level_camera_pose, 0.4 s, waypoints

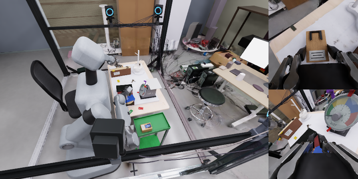R -32 936 931, 30 47 83, 74 44 -51, 16. L -210 1039 1481, 24 81 53, 91 0 -41, 64. Camera 1070, 1 71 71, 100 -1 0
R492734483530547583574544449016 L448760620524581553591500459064

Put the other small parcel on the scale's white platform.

L449742616528581551588499452023
